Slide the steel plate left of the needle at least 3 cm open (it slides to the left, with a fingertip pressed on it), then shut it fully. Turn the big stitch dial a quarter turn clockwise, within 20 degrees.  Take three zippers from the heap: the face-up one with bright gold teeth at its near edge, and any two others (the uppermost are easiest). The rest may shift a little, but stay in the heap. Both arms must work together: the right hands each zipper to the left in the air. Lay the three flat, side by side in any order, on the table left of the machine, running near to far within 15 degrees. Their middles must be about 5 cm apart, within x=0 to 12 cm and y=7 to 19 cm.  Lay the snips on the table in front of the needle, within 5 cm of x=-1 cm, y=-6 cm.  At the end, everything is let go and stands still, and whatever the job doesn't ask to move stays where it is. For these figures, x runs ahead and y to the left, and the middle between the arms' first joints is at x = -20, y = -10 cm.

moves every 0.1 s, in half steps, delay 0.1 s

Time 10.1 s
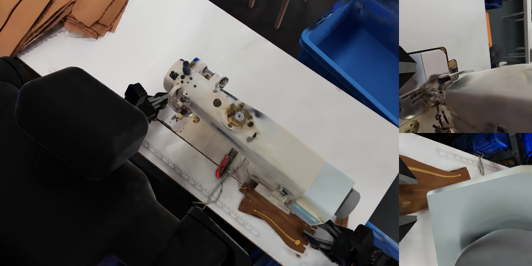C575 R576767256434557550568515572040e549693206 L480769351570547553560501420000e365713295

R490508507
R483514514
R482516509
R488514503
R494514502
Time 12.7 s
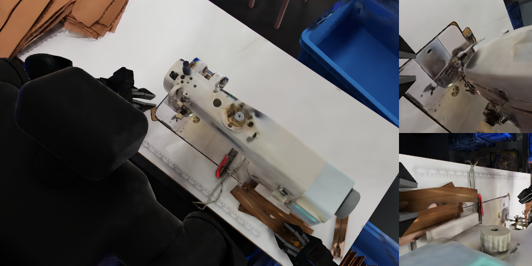C575 R554765255444555563573496568031e545677189 L468763344575566506508500400024e349697322

R386486556498500504490 L477476455501558502516e487450564
R387488558498500504490e506466494 L479476454501556502511e496458555
R389488564e491492489 L492476448503556501515
R395488570502502503490 L505476442503558501510
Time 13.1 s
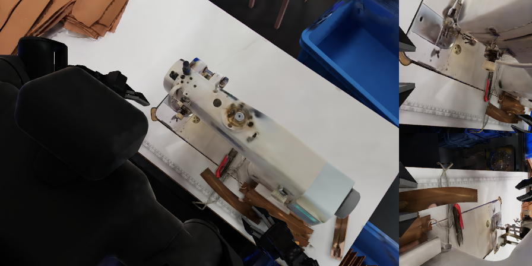C575 R532763267446555563574497567031e547668187 L463758334569567474466499406042e348688336

R398488575 L531480434504548502509
R399488576501502502490 L553484436507538503505
R402486580 L562482437503530501505
R400484581 L557484445503526501500
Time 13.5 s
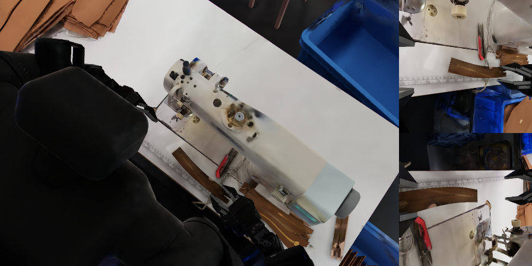C575 R512763281447556564576498565031e543673185 L469755320555570455437500422053e355694342

R418486569e450568497 L532490469502514499500
R437486556504502502490e455558501 L515494490
R468492531
R489492512
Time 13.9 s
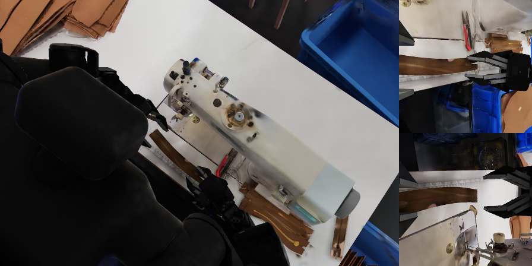C575 R497762293447555565577498564031e535685185 L474753315551571451431500428055e363702343

hold
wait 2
L510512493501502502500
L519524485
L519528482501504502496
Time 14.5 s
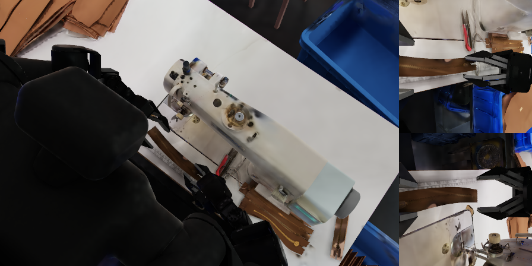C575 R497761294447555565577497564031e534686185 L476755314551571451430501429055e364703343

L518530483
L511528491501502502491
L504526495500502500493
L501514502500500500467
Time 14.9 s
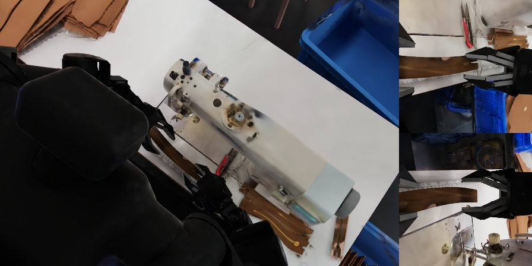C575 R497761294447555565577497564031e534686185 L479761311549572450429501430047e368707341

L498506501500500500470
L500500500500500500481
L499500498498500501487
L499500498498500501487
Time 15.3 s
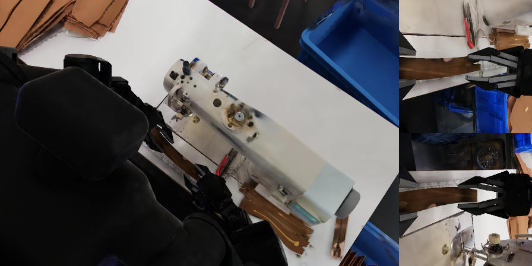C575 R497761294447555565576498564031e534686185 L479762312549572451429501430031e368707341

L499500498500500500487
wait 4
R500498500502500499514
R500498500502500499508
R508494490500500500510 L478500517498496501490
R516494480498498501505 L459500537500490500490
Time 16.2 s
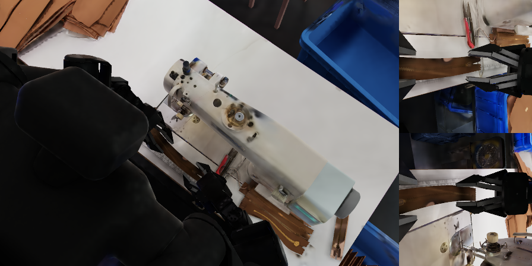C575 R497760294447554566577497564039e535684185 L478762312550571450429500430031e367706341

R546498460496498498505 L431502565503484501490
R570504439495496496500 L412500577500480500490
R586512426492494496500 L405504592501466502490
R589518424489492495500 L403512596502452503490
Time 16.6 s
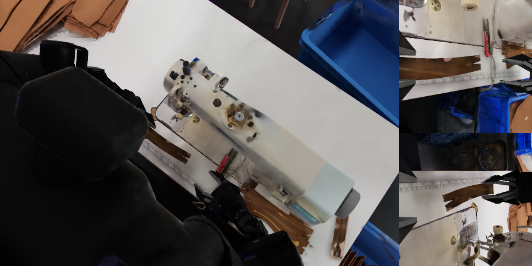C575 R507759286446555564575497566044e541675184 L465761324557570457440500420031e354691344

R592520422488492493500e520454501 L409516587501442504490e453380517
R591520423488494493500e503472493 L418520579501436504490e470406505
R593518424489496495505 L429520566498434504490
R593516426491494497505 L434520560498434504490
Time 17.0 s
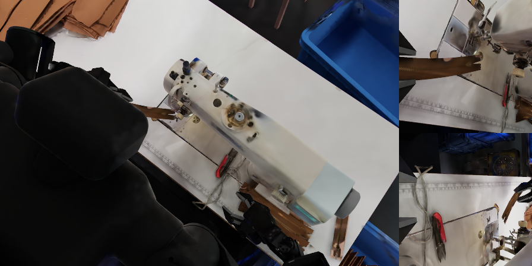C575 R525761271445561557571499570045e546666185 L449763343570570486479501402031e344670345

R593516431492496496500 L445518558499432503490
R591512435495498496500 L457514558501430502490
R591510437e502518506 L474512551500432500490e486546399
R592510439e497530507 L484514544499434498490e499560400
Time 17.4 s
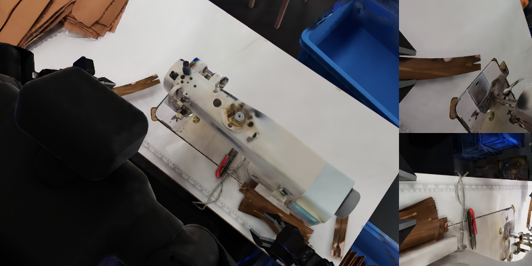C575 R544763257444564553569500573048e547666186 L438767355566572521530501405031e338672328

R592510444501500497500 L498510544501434497490
R594508447502498496500 L505512540501434497490
R587512464507494493500 L510510529501448497490
R582514479512492489500 L510512522499464498490
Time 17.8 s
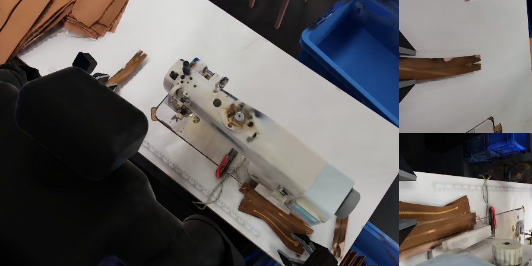C575 R561765245442564551566500575048e545676189 L436770363549572549570501429031e340685310

R577514490514490488500 L507516517497480499490
R574514496516490487500 L505520511498494501490e517528486
R548508507511496491500 L502512506e511514491
R522502519505504497500 L501504504
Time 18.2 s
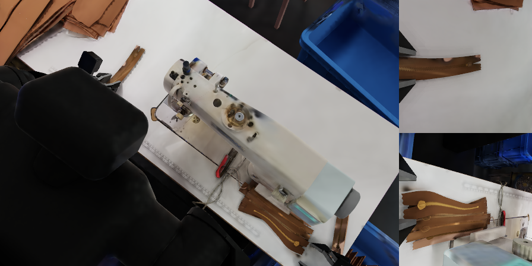C575 R574767240442564551558489580048e545694203 L437773366543573554578500438031e344693305

R506500501 L498504501
R501502497 L498504501
L498504501
L498504501
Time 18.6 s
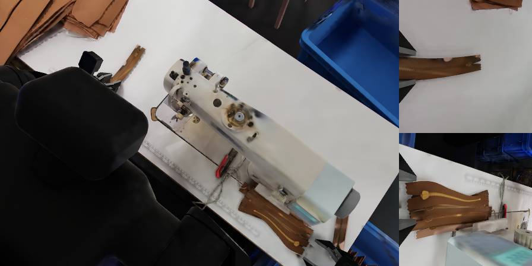C575 R576767242443564552559488580048e546696206 L438773366543572554578500438031e345693305

L498504501
L497504499
L497504499
L497504499
L497504499
L497504499
L497504499
R492510503 L497502499498498501508
R485520503500504500500 L497502499
R485520503 L497502499498500501514
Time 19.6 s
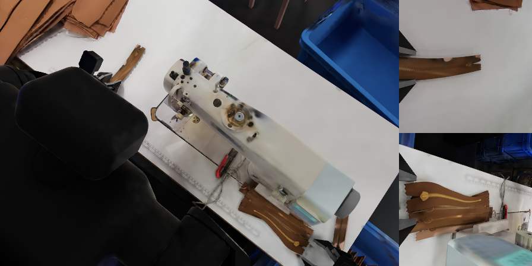C575 R575769242443564553560488579048e546696206 L438773366542572554579500438031e345693305

R483516499 L497502499500500500508
R488510503 L495488496
R488506503e502484482 L493470493
R492502503e504484485 L498454487
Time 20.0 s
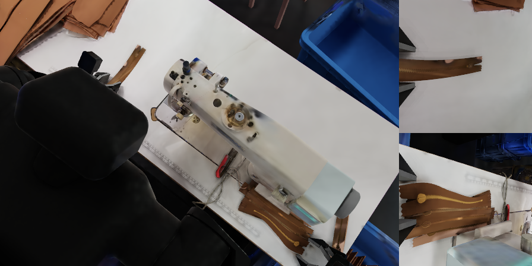C575 R572771243444563554561487578048e544697206 L437772365542573554579500438039e344692304

R494502494 L499448484
R498500497500500500479 L502466489
R499500498500502500479 L503486498
R499500498500502500485 L503494501
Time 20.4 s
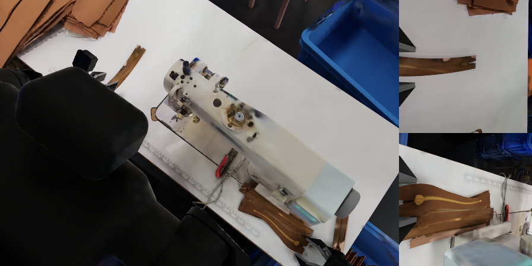C575 R572771243444563554561487578041e545696204 L436765363542573554579500438039e342688303

R499500498497500499487 L504494502
R499502498497498499487 L504494502
R499500498500500500487 L502494503
L502496503
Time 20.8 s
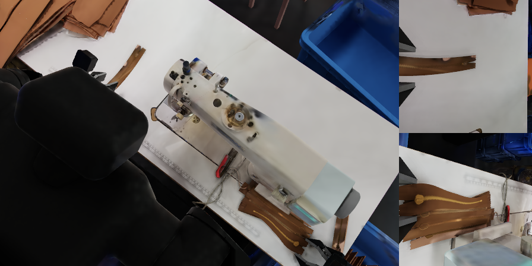C575 R572771243444564553561488578041e545695204 L436765363542573554579500438039e342688303

hold
hold
hold
hold
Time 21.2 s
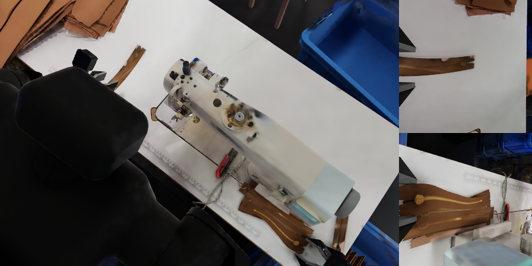C575 R572771243445564554561487578041e545694202 L436765363542573554579500438039e341687304

R491486501 L512496485500518500500
R482472502498500501490 L524492472499536498500
R454474511494502506490 L529488461501550497505
R428484526494504509490 L532488457503556498506
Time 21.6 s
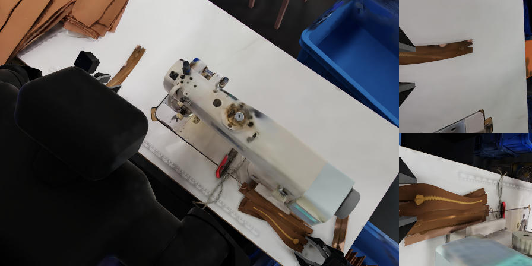C575 R570768245446564555563488576041e546687197 L440763359552572545566499425040e340684309

R408488532494502509490 L531488453502558499507
R406488536493504507490 L532488455501558497505
R400486545494502506490 L533488456501558497506e504478564
R393488549498500504490e543422524 L531490456502558499500e512486564
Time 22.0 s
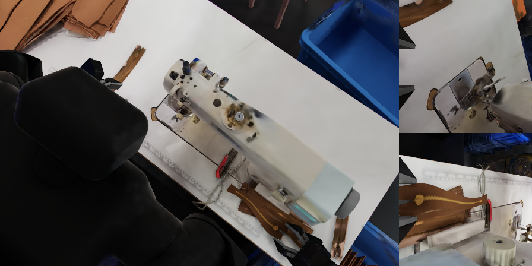C575 R554766254447564556568492573041e550669191 L448760349569570519529498404047e338677325

R391488553498500504490e542444537 L531488460503556498506
R390488554499502506490 L533488459502558496500
R396486564 L534490458502558496506
R392486565498498504490e461524452 L534490461503558498500
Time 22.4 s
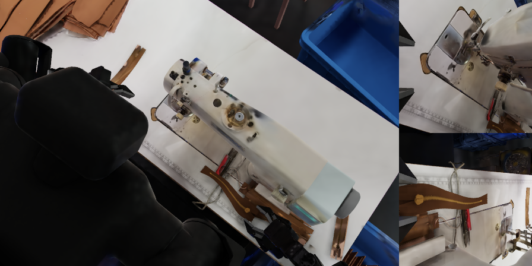C575 R535764266448564557570493571041e558658198 L455757338572568488486498401054e342675339

R403490567499502503490e506510513 L541488453503558498506
R398488592e537506567 L549488448504556499505
R396476593508502502490e565494620 L562486442504544499506
R404488590e585490667 L572484438504534499500
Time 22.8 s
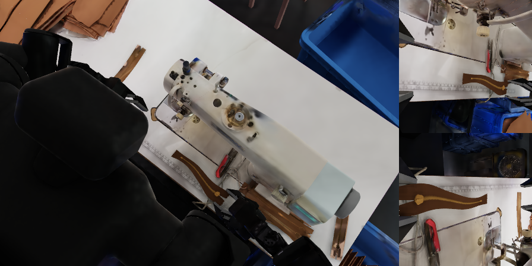C575 R517763277448564557571496570041e557661196 L463756327561569461446499416061e351684346

R398484592504502499490e593488690 L564484438503528501500
R403482586e596482710 L558486442503526501500
R432484560e595466701 L534492468503514501500
R458488538e589454688 L513494491
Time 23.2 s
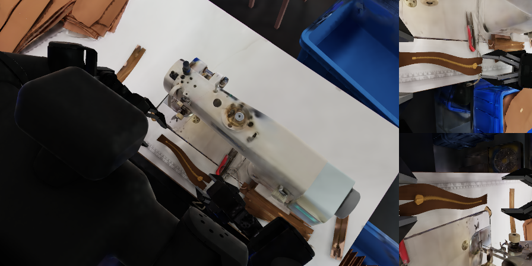C575 R503762288449562559573495568041e559666203 L474754315551571451430500428064e362700345

R482494519e580446670
R498498508499496496490e568442649
R513502498497496492490e555442622
R533508488495496489490e535448582
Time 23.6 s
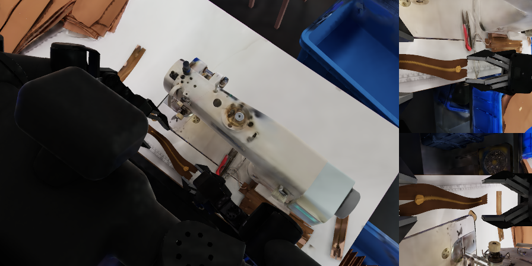C575 R496760292447559560573496568041e565666214 L475753315551571451430500428064e363701345

R534508490496498491490e514466536
R516502499
R504500502
R504500502
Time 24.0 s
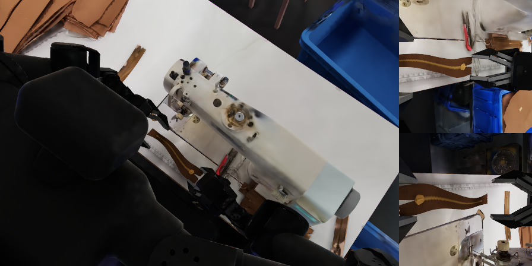C575 R500762291449563558572494569041e569661223 L475753315551571451431500428064e363701345

hold
hold
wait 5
L509512492
L518524483
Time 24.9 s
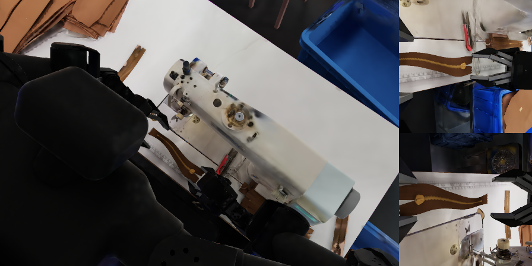C575 R500762291449563559572494569041e569661223 L475754315551571452431501428064e364701345

L518532481
L516532484499502503500
L509528489499502503492
L504526492498500501492
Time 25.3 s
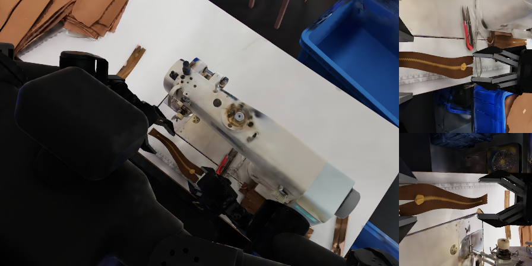C575 R500762291449563559572494569041e569661223 L478759312550572452430501428063e367705343

L501516497500500500466
L499508498500500500470
L498502497500500500481
L501502497498500501487
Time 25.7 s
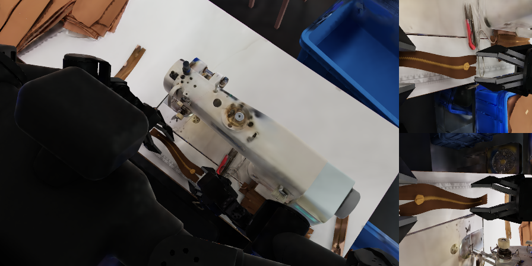C575 R500762291449563559572494569041e569661223 L479762312550572452430501428041e368706342

L501502497498500501487
L499500498500500500487
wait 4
R498498501500500500514
R498498501500500500507
R507494493500500500510 L479500516500496500490
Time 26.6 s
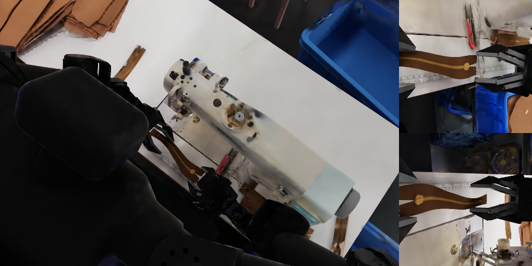C575 R500761291449563558572494569049e568660220 L479762311550572452430500428041e366704343

R517492486500500500505e486496449 L459500537500492500490
R543494467e469492403 L432502564500486500490
R566496451498502501500 L413500579500482500490
R588506441496502501494 L404508590501468502490
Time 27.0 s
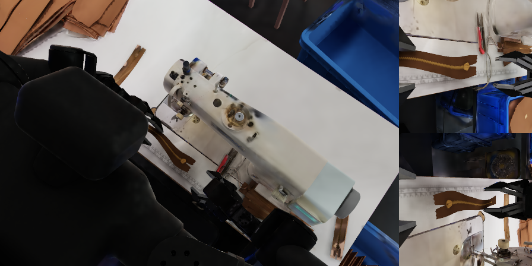C575 R506760283446563557570496571052e563660207 L467761322555570456437501422041e357692346

R597510443497502499494 L404512595502452503490
R601514442497504499491 L417516581501442504490
R599514439497502499494 L432518567498438504490e491402537
R598514438496500498491e496492493 L450520548498436504490e499444520
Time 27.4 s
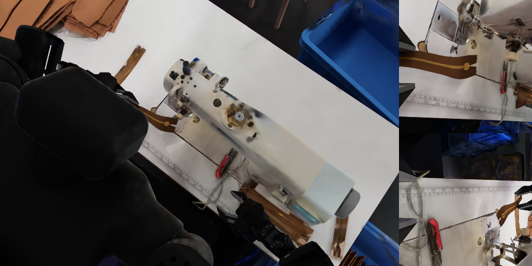C575 R524762270444563554569499572044e554660192 L452762341569570483475501403041e348671351

R598514438496502498494e513488513 L464520536498436504490
R587514432 L476516528497436502490
R586514434 L484514530498434501490
R587512440497500499500 L493514529497434499490
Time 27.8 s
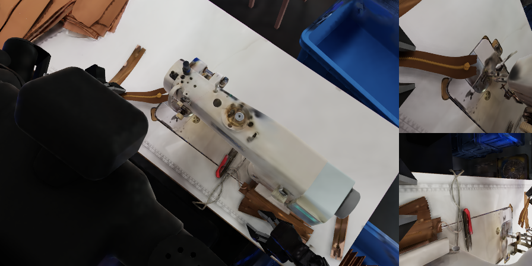C575 R543763259445563555570499572038e556659194 L446767349567572518524502403041e345671344

R586512438 L502512532498434497490
R583516447493498500500 L508512533501434497490e497592380
R579518457491496501500 L509512532499434498490e516596379
R573518483489492505500 L510510527498448497490
